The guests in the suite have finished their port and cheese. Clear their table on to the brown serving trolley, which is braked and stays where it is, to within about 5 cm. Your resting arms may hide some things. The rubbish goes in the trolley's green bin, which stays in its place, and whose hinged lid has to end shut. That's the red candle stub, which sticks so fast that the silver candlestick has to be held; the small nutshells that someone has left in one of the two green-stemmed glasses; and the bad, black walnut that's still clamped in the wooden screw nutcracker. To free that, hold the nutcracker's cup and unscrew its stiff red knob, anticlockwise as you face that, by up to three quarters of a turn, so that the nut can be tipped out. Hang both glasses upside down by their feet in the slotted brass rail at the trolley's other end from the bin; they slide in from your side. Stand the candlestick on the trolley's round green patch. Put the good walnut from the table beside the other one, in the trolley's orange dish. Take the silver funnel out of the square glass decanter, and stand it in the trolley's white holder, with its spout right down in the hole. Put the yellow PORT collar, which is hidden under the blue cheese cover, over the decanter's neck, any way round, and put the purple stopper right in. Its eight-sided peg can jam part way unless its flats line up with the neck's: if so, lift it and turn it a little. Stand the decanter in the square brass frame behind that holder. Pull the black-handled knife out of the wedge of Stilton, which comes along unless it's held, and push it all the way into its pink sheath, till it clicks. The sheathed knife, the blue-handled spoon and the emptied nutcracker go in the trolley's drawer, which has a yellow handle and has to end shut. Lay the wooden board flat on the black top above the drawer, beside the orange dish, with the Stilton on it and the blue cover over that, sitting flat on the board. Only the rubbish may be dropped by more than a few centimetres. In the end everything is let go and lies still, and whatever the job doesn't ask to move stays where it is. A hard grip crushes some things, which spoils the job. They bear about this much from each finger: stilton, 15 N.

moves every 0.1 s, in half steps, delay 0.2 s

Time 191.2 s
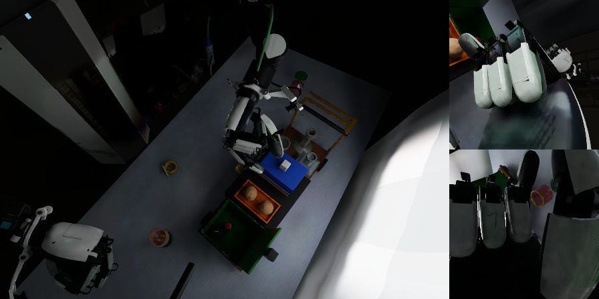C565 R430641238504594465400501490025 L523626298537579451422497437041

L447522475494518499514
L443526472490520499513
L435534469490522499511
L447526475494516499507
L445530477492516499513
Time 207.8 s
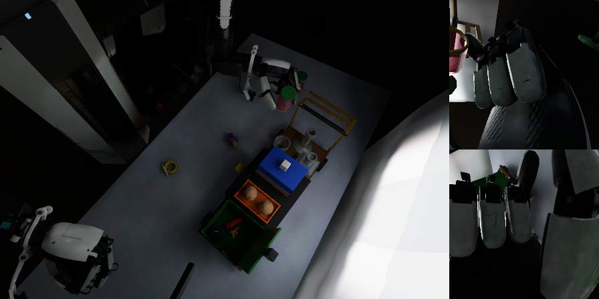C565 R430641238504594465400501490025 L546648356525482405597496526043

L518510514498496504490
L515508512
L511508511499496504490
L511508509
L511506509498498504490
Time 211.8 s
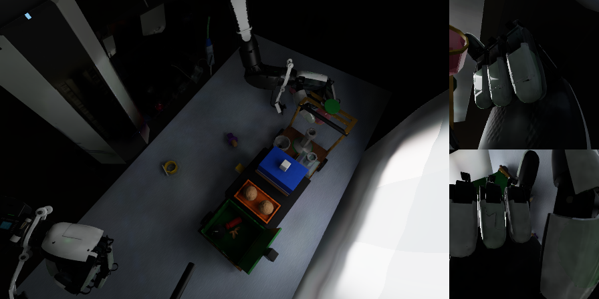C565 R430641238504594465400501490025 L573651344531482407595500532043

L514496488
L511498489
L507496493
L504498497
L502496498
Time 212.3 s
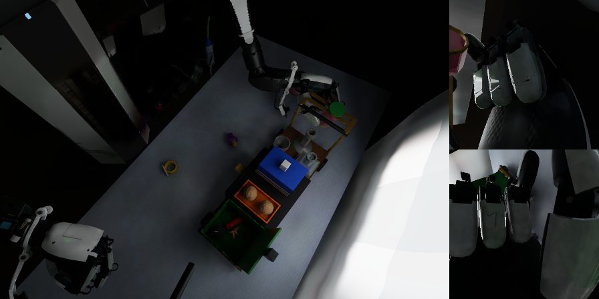C565 R430641238504594465400501490025 L575651342531482407595500532043

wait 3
L500504498
L500510498
L500514500
L500516500
L500512500
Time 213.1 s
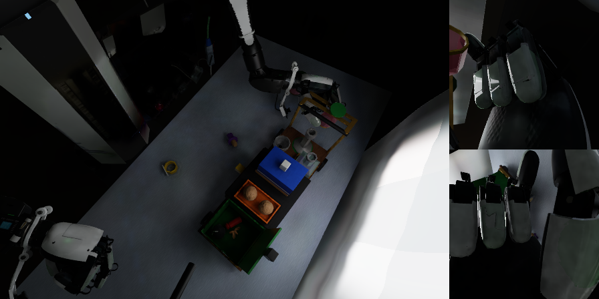C565 R430641238504594465400501490025 L576651342531481407595500532043

L498508502
L500504502
L498504502
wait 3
L500502502502500500523
L500502500502500502523
L500500500502500500519
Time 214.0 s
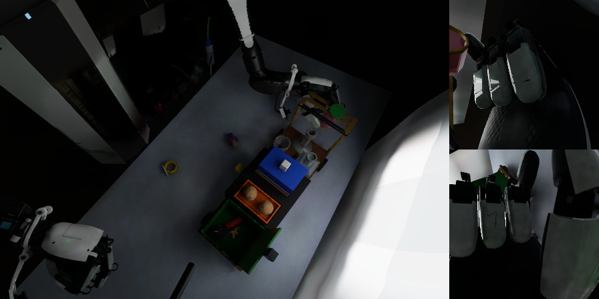C565 R430641238504594465400501490025 L576652342531481407595500532043

L500500500500500500512
L500498500500500500508
L500500500500500500506
L502498500500500500505
L502498500500500500505
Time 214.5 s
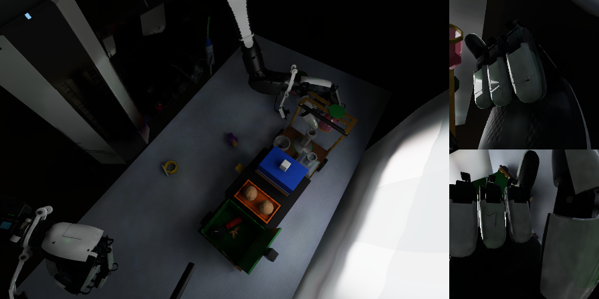C565 R430641238504594465400501490025 L575653341531482407595500532055

L500500500500500500505
L500500498500500500505
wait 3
R525496495511498493507 L490494529
R549494494522494487507 L481486556
R552488487516496486506 L484486558
R557484481516496486509 L492478561510500499505
R566488488524494485508 L493476568518500502505
R556488489518496486507 L496478560518500502505
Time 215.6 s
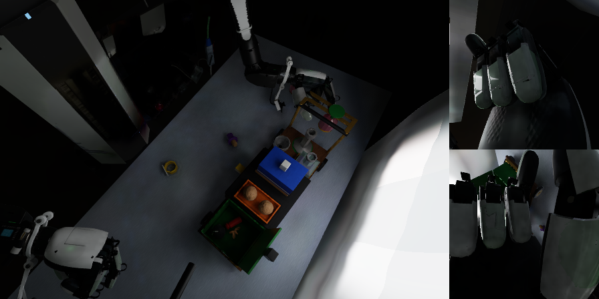C565 R438640238512597480401509488028 L572652350531483406595501531056

R558484485516498484510 L500476563520498503506
R566486492522496485509 L497478568526498505506
R563486494520496484508 L496482564524498505506
R566482490518498484510 L496486566522496505506
R569482495522498487509 L489498571525496507506
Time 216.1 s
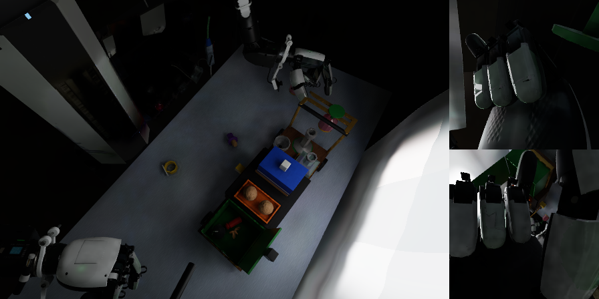C565 R451638237523597499403522487034 L571648365532501405595499532058

R569482497522498487508 L487506569525496507505
R575476496522498485511 L485510569523496507505
R579476498524496485510 L483516568523496509505
R579474498522498487508 L483520568523496509505
R581472500520498486507 L482526562523496509505
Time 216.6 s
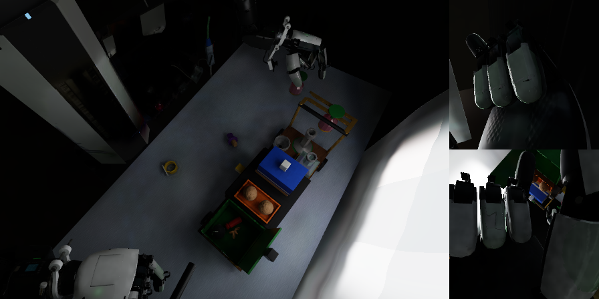C565 R465634236530593519406533490041 L568650382534522409594498535059

R582468503522498489506 L482532562523496509505
R582468505524498489506 L482536560523496511500
R584464505522498489505 L489548537521500511500
R584462507522498489505 L494560513519502512500
R586460509521498491505 L498568500517504512500
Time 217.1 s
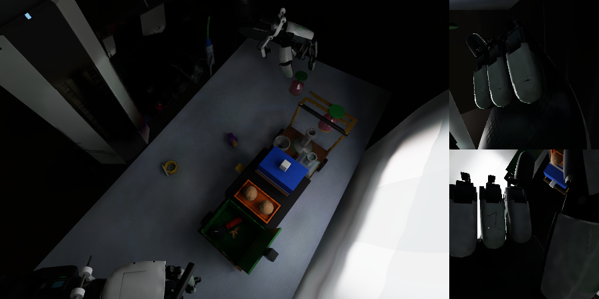C565 R481629237536585538408540497044 L565658396535542416593498537060

R560472508513498494500 L497544496509502509500
R559470510513498494500 L499520496
R565468514519498496500 L498504498
R579458512521500495500
R559468512513500494500
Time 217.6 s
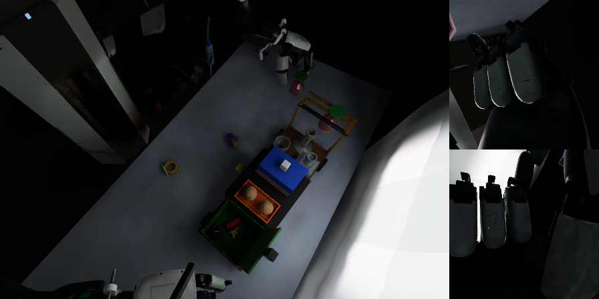C565 R494622238538577551410543503044 L563667396530551419594501535060

R560472518513498496500
R562474522518498500500
R568470521518500500500
R560472522514498498500
R550486523512498502500
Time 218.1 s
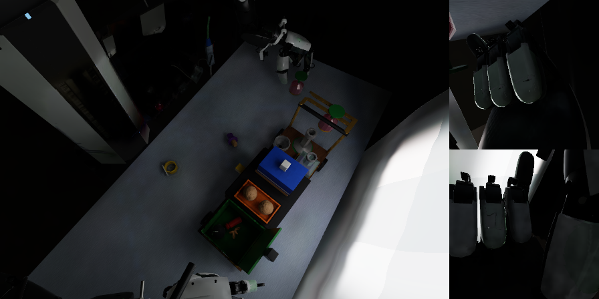C565 R507616240538568562410542510044 L563667396530551419594501535060

R542498522510500503500
R536502519507500505500
R530500520508498503500
R526498514506498503500
R523500513506500503500
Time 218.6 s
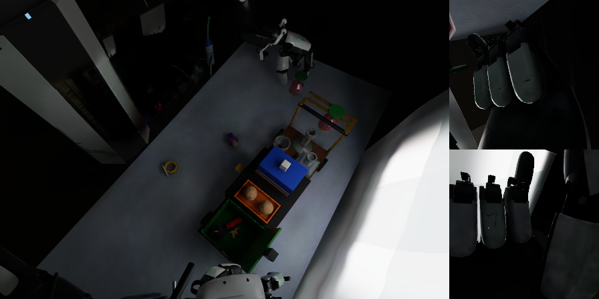C565 R515616244536564568408538513044 L563667396530551419594501535060

R521500513506500503500
R521500513506498503500
R519498510506498501500
R515498508
R509498509
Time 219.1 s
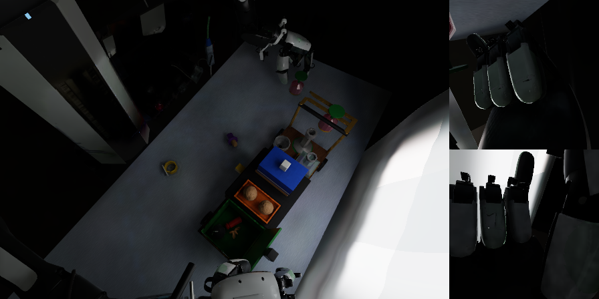C565 R518617245534561571407535515044 L563667396530551419594501535060

R505500507
R503500504
hold
R501498504
hold
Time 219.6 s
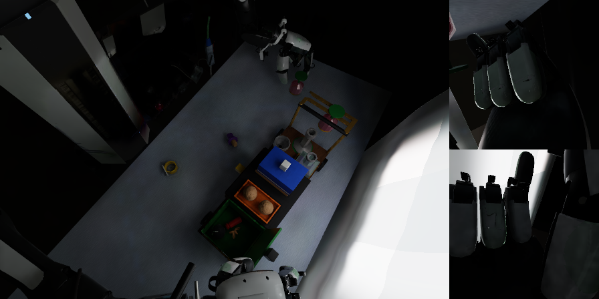C565 R519616246534561572407535515044 L563667396530551419594501535060

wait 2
R498518500
R496536503
R480542512
R467542520497500506500
R451518536
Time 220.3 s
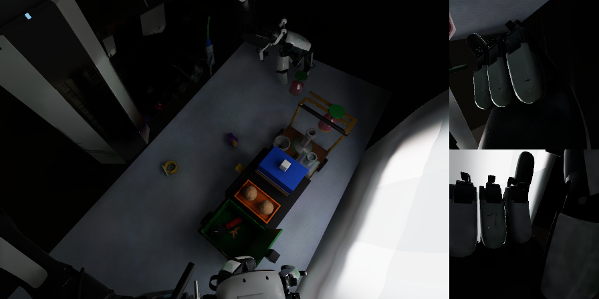C565 R520619247536560571408537515044 L563667396530551419594501535060

R438500540
R450496526
R448500528
R443504535
R452508528
